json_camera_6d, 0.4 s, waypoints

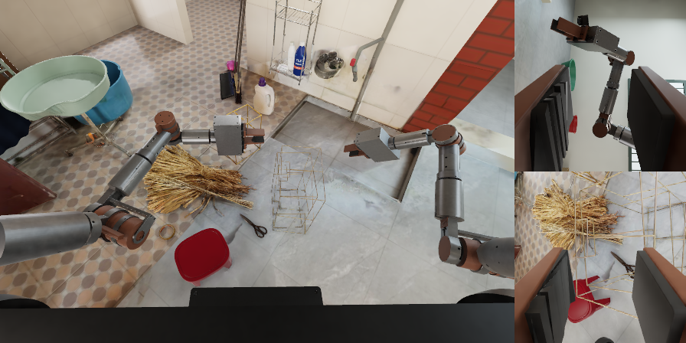R 354 -78 847, -59 9 81, 75 43 50, 29. L 10 -116 733, 100 -2 5, 3 -56 -83, 26. Base. Camera 1290, 0 -56 -83
{"right": {"position": [0.354, -0.078, 0.847], "rotation": [0.298, -0.901, 0.316, 0.754, 0.425, 0.501], "gripper": 0.029}, "left": {"position": [0.010, -0.116, 0.733], "rotation": [-0.046, -0.826, 0.561, 0.034, -0.563, -0.826], "gripper": 0.026}, "base": [0.000, 0.000, 0.000]}

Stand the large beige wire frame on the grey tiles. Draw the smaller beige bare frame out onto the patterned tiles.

{"right": {"position": [0.354, -0.023, 0.928], "rotation": [0.298, -0.901, 0.316, 0.754, 0.425, 0.501], "gripper": 0.029}, "left": {"position": [0.010, -0.061, 0.814], "rotation": [-0.046, -0.826, 0.561, 0.032, -0.563, -0.826], "gripper": 0.027}, "base": [0.000, 0.000, 0.001]}
